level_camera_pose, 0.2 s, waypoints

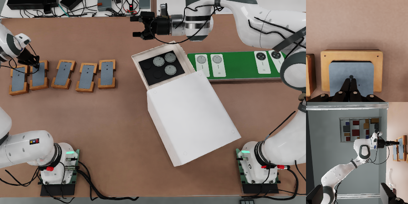R -110 647 599, -100 0 -2, 0 100 0, 89. L -762 996 621, 0 100 1, 98 0 19, 4. Camera 1047, -2 94 35, 100 2 0
R473662400400500498500600500089 L309749405500600501598500519004

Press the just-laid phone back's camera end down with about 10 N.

L309750406500600500598500519000
